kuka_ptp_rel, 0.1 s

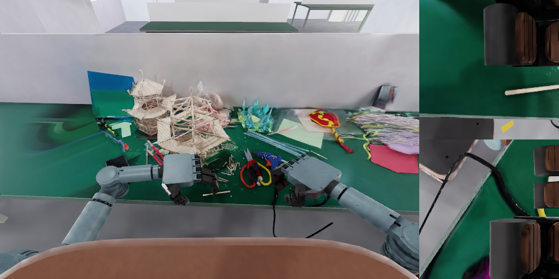R joints 145 -30 -16 134 -44 -52 -81, 331 -244 94, -16 0 -99, -98 -10 16, 26, tips -73 -77 105, -74 -112 111, -52 -124 110, -14 -82 62, 5 -92 53. L joints -104 -89 -80 80 -90 -73 -90, 349 40 57, -4 -4 -100, 48 -88 1, 85, tips -76 65 114, -92 161 114, -69 175 111, -12 83 61, 8 92 53. Torso joints 20. Base. Camera 57 -2 596, 72 -1 -70, -1 -100 0

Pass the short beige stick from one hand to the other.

R: PTP_REL {A1 -1.26, A2 -0.69, A3 0.09, A4 1.16, A5 0.15, A6 -3.67, A7 -0.97}
R: GRIP(23.8)
R: SET_index({index_x 0.8, index_y 1.9, index_z -0.9})
R: SET_middle({middle_x 0.8, middle_y 1.9, middle_z -0.8})
L: PTP_REL {A1 -0.49, A2 -0.67, A3 0.16, A4 -1.35, A5 0.02, A6 0.07, A7 0.93}
L: GRIP(95.2)
L: SET_index({index_x -1.2, index_y 2.6, index_z -0.6})
L: SET_middle({middle_x -1.2, middle_y 2.6, middle_z -0.7})
SET_base({forward 0.0, left 0.0, turn_left -0.08})
